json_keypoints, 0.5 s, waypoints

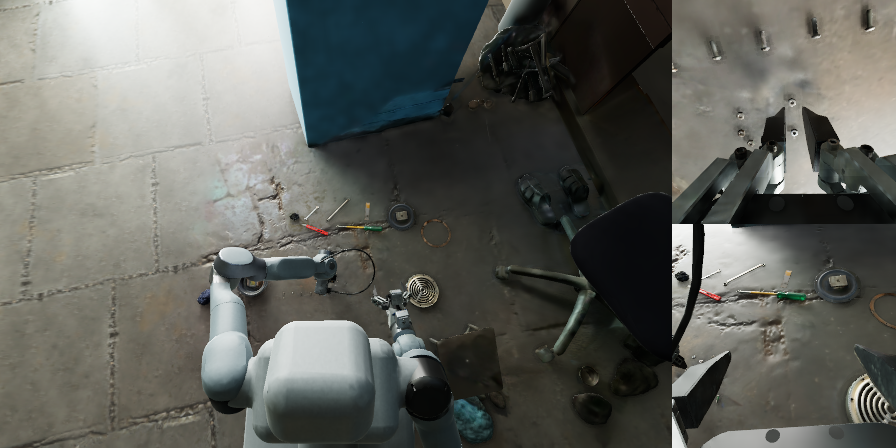R 296 -216 228, 80 11 -59, 14 -99 2, 101. L 344 26 26, 0 0 -100, 17 98 0, 15. Camera 77 -24 1554, 33 0 -94, 0 -100 0
{"right": {"points": [199.2, -228.7, 298.1, 286.8, -156.0, 226.5, 304.4, -276.1, 229.0]}, "left": {"points": [343.1, 26.3, 145.8, 346.6, 43.4, 25.8, 340.6, 9.3, 25.8]}}

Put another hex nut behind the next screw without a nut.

{"left": {"points": [344.2, 24.7, 131.4, 347.8, 41.6, 11.4, 341.9, 7.8, 11.4]}}
